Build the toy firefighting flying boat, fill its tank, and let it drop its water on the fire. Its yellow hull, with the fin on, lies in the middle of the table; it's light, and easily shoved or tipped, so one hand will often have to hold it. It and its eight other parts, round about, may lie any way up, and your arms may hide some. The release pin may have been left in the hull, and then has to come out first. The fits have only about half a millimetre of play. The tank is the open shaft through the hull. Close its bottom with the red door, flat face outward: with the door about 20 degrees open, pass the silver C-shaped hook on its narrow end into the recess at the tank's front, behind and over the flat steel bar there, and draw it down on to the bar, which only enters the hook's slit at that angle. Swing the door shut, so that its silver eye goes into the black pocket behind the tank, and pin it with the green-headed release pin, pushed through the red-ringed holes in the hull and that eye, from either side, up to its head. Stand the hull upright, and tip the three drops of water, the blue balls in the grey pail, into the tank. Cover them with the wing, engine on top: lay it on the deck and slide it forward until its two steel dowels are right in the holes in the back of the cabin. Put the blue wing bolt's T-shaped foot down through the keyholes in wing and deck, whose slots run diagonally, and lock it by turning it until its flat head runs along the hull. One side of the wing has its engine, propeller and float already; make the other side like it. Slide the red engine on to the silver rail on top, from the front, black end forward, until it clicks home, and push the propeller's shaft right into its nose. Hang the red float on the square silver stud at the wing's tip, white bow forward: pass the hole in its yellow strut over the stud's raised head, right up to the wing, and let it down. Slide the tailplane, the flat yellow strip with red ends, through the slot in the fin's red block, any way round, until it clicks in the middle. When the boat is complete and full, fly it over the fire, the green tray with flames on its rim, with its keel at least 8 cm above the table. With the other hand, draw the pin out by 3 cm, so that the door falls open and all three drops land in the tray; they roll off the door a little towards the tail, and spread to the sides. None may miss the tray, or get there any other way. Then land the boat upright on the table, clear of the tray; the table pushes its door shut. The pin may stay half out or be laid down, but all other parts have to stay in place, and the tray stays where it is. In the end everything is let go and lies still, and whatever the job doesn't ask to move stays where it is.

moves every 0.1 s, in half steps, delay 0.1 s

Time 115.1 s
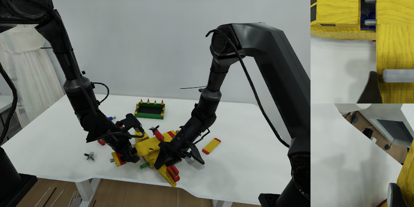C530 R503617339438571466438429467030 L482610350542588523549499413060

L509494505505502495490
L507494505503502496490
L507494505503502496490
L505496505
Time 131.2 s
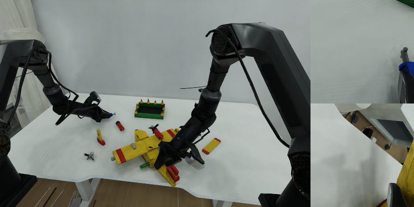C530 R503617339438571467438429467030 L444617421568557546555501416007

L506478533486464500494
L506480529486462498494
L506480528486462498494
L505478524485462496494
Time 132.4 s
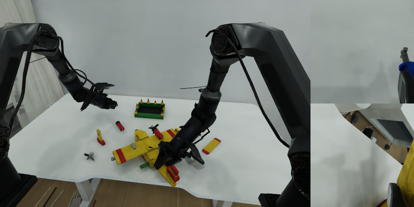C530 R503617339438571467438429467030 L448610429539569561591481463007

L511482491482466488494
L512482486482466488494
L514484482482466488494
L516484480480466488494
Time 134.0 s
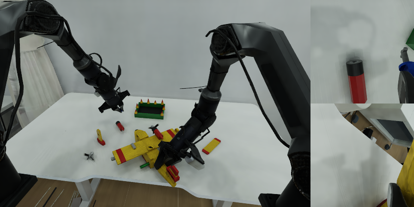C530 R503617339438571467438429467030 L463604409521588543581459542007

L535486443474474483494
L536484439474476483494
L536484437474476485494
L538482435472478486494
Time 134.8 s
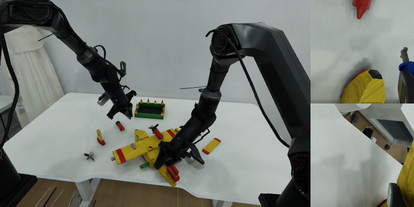C530 R503617339438571467438429467030 L476599390527594523558465573007

L541478426470480484494
L543478424468480484494
L543478424468482486494
L544484422466482486494
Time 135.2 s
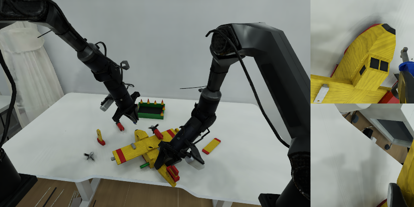C530 R503617339438571467438429467030 L483596379533594511546473584007

L544488422466482486494
L545492424466484486494
L541494428470486486494
L529496446476488489494
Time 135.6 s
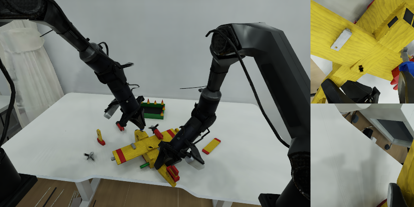C530 R503617339438571467438429467030 L491595367540592499536486592007

L524498454481490492494
L521500461483494492494
L519500463485494494494
L514502468485496496494
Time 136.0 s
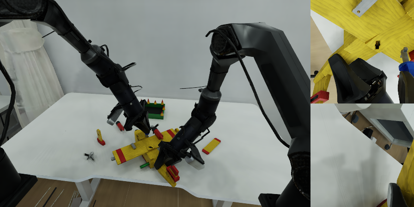C530 R503617339438571467438429467030 L495594361545589493530492595007

L509510475490498497494
L505516479492500499494
L504520483492500499494
L502520486494500499494
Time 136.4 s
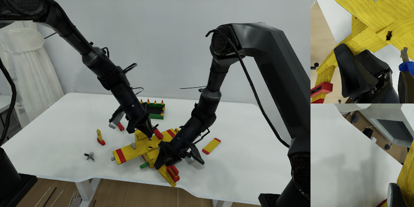C530 R503617339438571467438429467030 L497595359547588490528496596007

L501520490
L497520492
L497516496
L496512499
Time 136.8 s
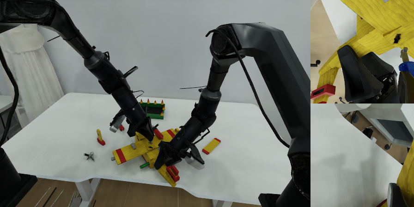C530 R503617339438571467438429467030 L497597357547587489528498596007

L496508499
L496506499
L496506499
L496506499
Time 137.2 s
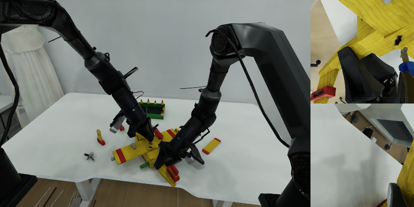C530 R503617339438571467438429467030 L497598357547587489528497596007

L496506501
L498504500
hold
hold
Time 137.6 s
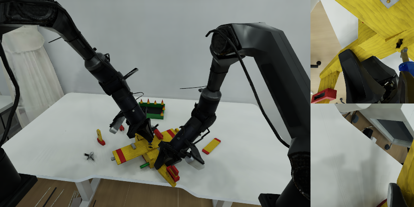C530 R503617339438571467438429467030 L497599357547588489528497596007

hold
L502504500500498502494
L506510497
L506508497
L504504499
hold
L504498501
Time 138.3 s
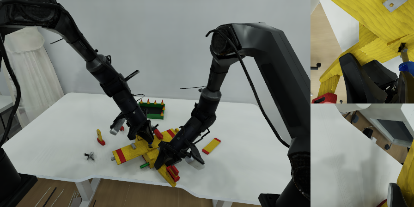C530 R503617339438571467438429467030 L497600357546588489528498596007

hold
hold
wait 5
L502502502498500502494
L502504500497498504494
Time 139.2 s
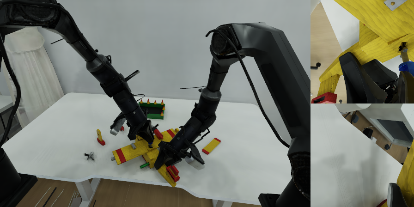C530 R503617339438571467438429467030 L497600357546588489527498596007

L502504498
L497504496
L496506497
L496510499
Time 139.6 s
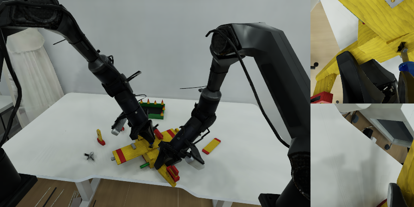C530 R503617339438571467438429467030 L498601357545589489525500597007

L496512499
L494512501
L496508501
L496504501
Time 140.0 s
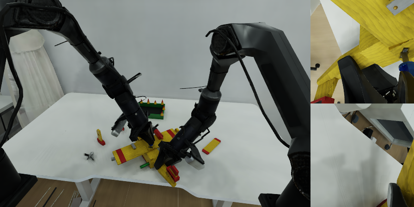C530 R503617339438571467438429467030 L497602357544589488526500597007

L496502501
L496502501
L496502501
L496502501
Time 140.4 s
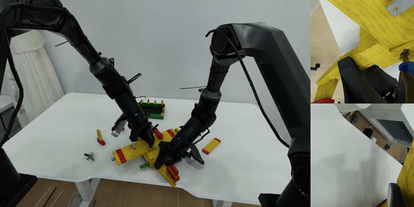C530 R503617339438571467438429467030 L497602357544589488526500596007

L496502501
L496502501
hold
L498504500
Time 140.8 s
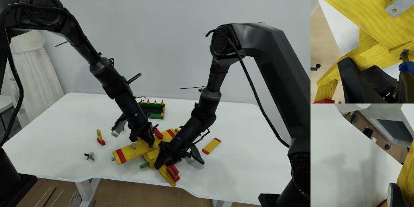C530 R503617339438571467438429467030 L497602357544589488527500596007

L500508502
L500512502
L500514502
L501514504
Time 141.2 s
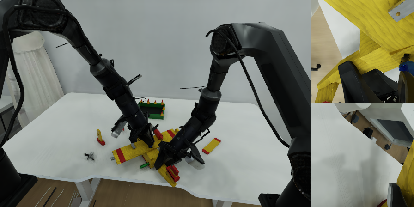C530 R503617339438571467438429467030 L497604357544589487527500596007

L501516504
L501512504
L501506504
L501504504
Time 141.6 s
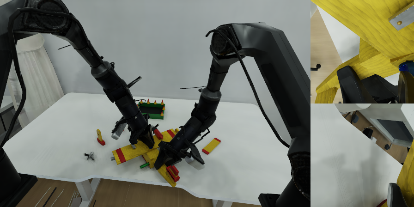C530 R503617339438571467438429467030 L497605357544589487527500596007

L501504504
L501504504
L501504504
L501502504
hold
L498504500502500498494
L498504498503500496494
L498504498499502496494
L500504500494500499494
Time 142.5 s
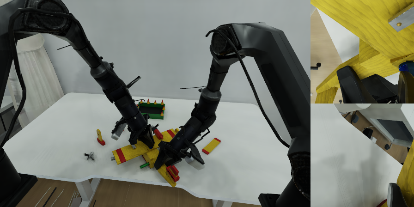C530 R503617339438571467438429467030 L497605357546588487528499596007

L502506498495500505494
L504506497495500509494
L501506496503502510494
L501506494509502507494
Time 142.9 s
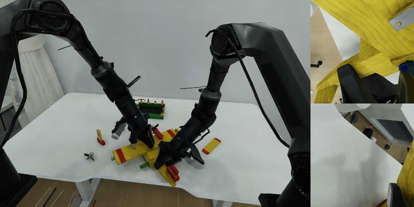C530 R503617339438571467438429467030 L497605357545588485527503596007

L499508496510502501494
L496508497510500497494
L498506498504500497494
L500506500498500502494
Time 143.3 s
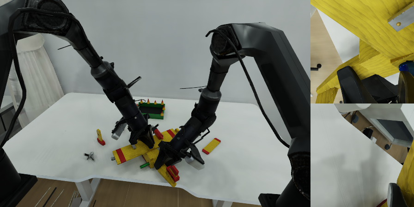C530 R503617339438571467438429467030 L497606357546588488528499596007

L500506500
L500504500
L500506498
L500506498
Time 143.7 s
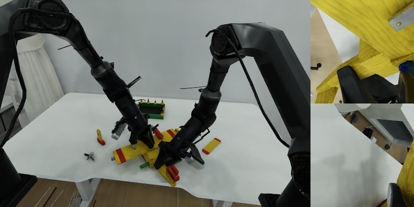C530 R503617339438571467438429467030 L497606357545588487527500596007

L500506498
L500506498
L500506498
L500506498
L500506500
L500506498
L500506500
L500506498
L500506498
L500504498500514502494
L500504498502528502494
L500504500502538502494
L500504498502542502494
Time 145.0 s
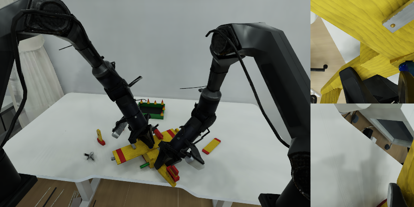C530 R503617339438571467438429467030 L497606357543588482537501593007

L500502498502542502494
L500502498502544502494
L500502498504544501494
L498500498504544499494
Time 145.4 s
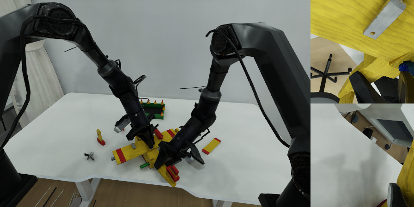C530 R503617339438571467438429467030 L497606357538588472557501582007

L499500496504544499494
L501500496502544500494
L499500496502544502494
L499498496502544502494
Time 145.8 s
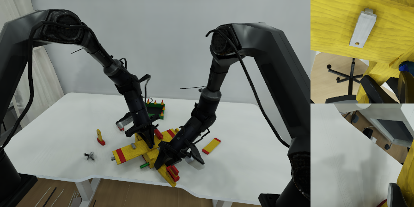C530 R503617339438571467438429467030 L497606357531588464574501567007

L499498496504542499494
L499498496504540499494
L500498498504528499494
L502498498502516500494
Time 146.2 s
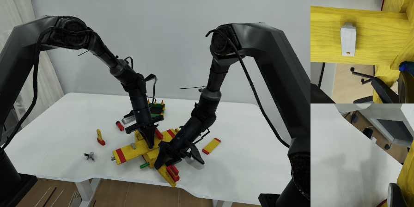C530 R503617339438571467438429467030 L497606356524588459586501551007

L502498498502508500494
hold
hold
hold
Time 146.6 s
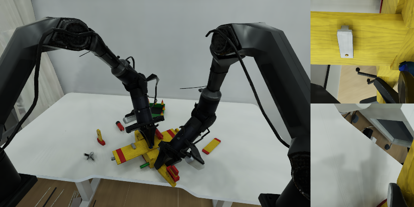C530 R503617339438571467438429467030 L497606356523588459587501550007

L502498498502504500514
L502498498502502500512
L500498498502502500509
L498494498
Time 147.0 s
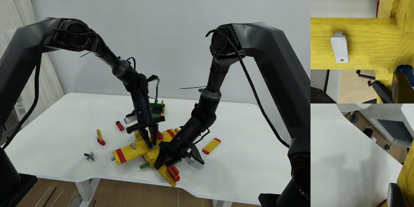C530 R503617339438571467438429466030 L498606357523589461587499549018

L498494498
L498494498
L495486505
L491476509498498500500
L488458518
L485446524
L487450522
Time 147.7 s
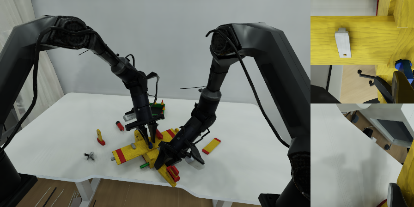C530 R503617339438571467438429466030 L496602358523589460588499548018

L488458518
L491476511
L495486507
L497492504
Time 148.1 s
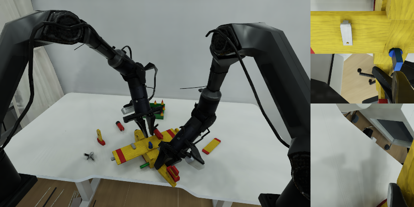C530 R503617339438571467438429466030 L495598360523589460588499548018

L499492504
L499492504
L498494502
L500496502
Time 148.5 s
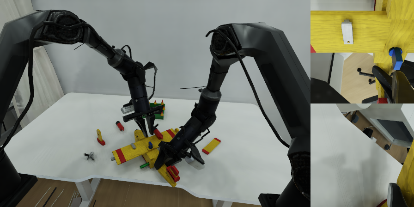C530 R503617339438571467438429466030 L495597361523589460587499549018

hold
hold
hold
hold
L489504509502500500520
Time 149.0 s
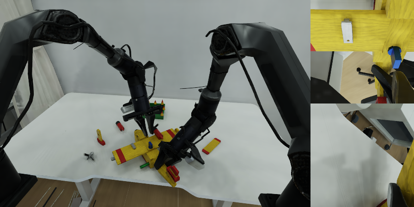C530 R503617339438571467438429466030 L495597361523589460587500549018

L480506517504500499520
L460512535506498497510
L444518548509498495500
L453518540507498495500
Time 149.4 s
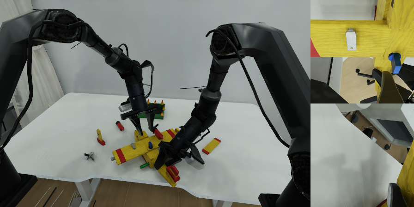C530 R503617339438571467438429466030 L490597365524589462586498550038

L453520542510498497500
L450522549512500496500
L455522542512500496500
L454522552511500494500
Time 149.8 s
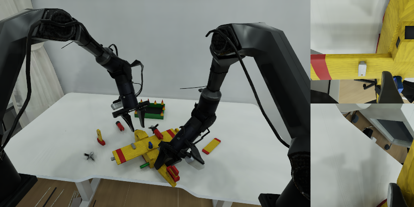C530 R503617339438571467438429466030 L482599373527590466585493552038

L453526561514498496500
L461524554512498496500
L457528560514498496500
L454528564516498496500
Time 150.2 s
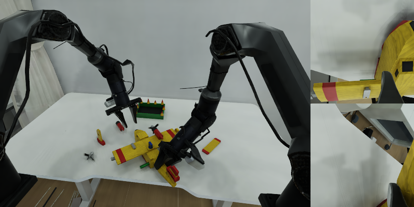C530 R503617339438571467438429466030 L475601382530591472584489553038

L459526556514500496500
L455528556514500498500
L447528561514500498500
L454526552514500498500
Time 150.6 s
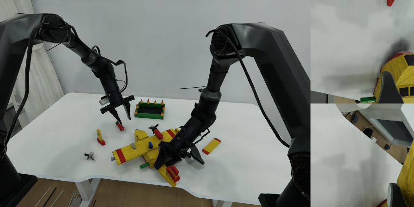C530 R503617339438571467438429466030 L467604391532592478583484553038

L453528555514498500500
L451528555514498500500
L454526552514500500500
L462526547514500500500
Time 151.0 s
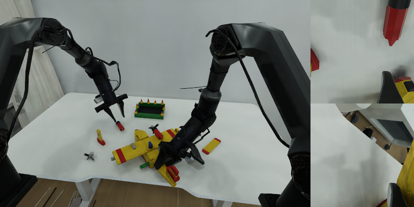C530 R503617339438571467438429466030 L459607399533593484582480554038

L471524542512500500500
L479522537510500501500
L484520530510500501500
L485518526508500501500
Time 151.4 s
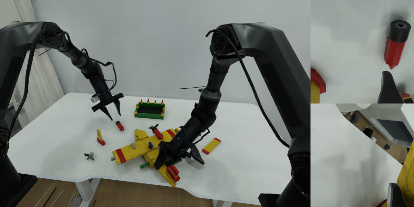C530 R503617339438571467438429466030 L455609404533593488582477553038

L489516522508500501500
L491516521506500501500
L491516521506500503500
L491516521506500503500
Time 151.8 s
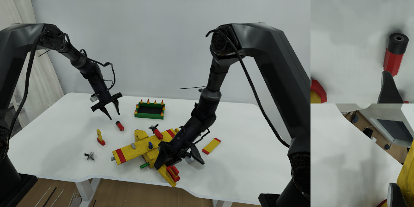C530 R503617339438571467438429466030 L454610407533594491581476553038

L490516517506500501500
L494514513
L497512508
L499510508
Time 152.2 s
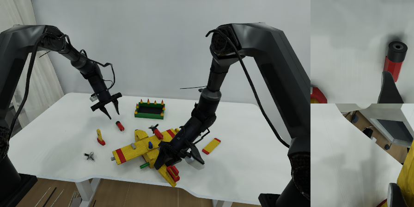C530 R503617339438571467438429466030 L453611408533594492582476553038

L499510508
L499510506
L501508504
L500506502
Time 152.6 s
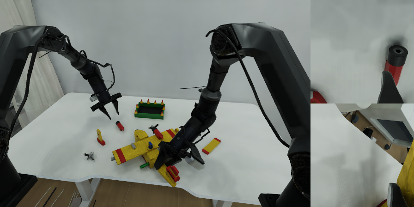C530 R503617339438571467438429466030 L452612409532594493582476552038

hold
hold
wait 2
L510516497
L516530496
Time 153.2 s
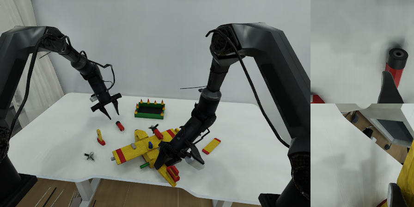C530 R503617339438571467438429466030 L452612409532594493582476552038

L519536493500502500500
L519526493
L518520496
L516518498
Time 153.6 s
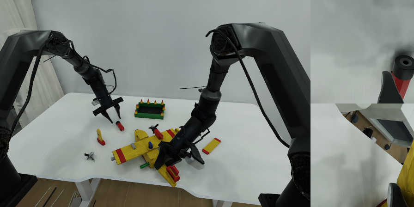C530 R503617339438571467438429466030 L454618408532594493582476552038

L514518498
L514516498
L514512500
L514512502
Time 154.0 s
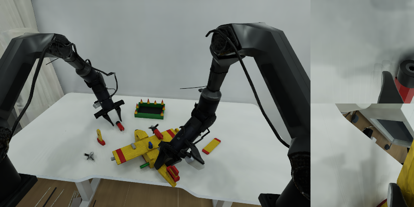C530 R503617339438571467438429466030 L455621408532594493582476552038

L514512502
L512508502
L510504503
L508500501
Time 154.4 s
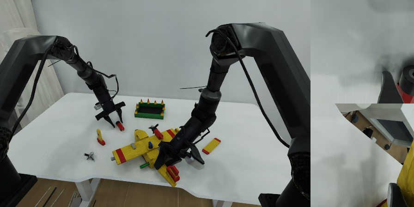C530 R503617339438571467438429466030 L456623408532594493582476552038

L508500501
L508500501
L508500501
L506500501
L504500499
hold
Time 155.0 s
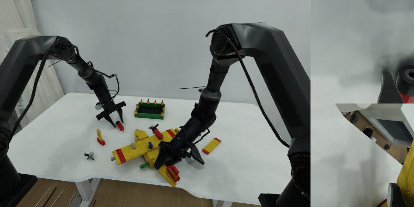C530 R503617339438571467438429466030 L457623408532594493582476551038

hold
hold
L502500500500500500462
L500500500500500500462
L500500500500500500477
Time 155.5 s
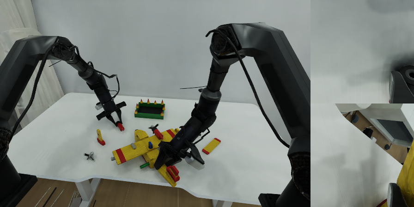C530 R503617339438571467438429466030 L457623408532594493582475551021

L498498500500500500479
L498498500500500500479
L500500500500500500479
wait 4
L501488496
L503476494
L511454478498502500490
L520434467
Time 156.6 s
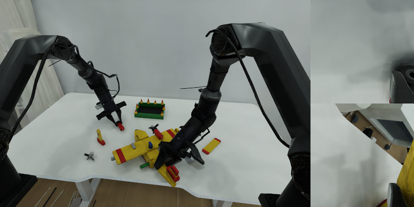C530 R503617339438571467438429466030 L457620407532594494582475551021

L529424442498502498490
L536422417498504498490
L534438407498504498490
L533450413498504498490
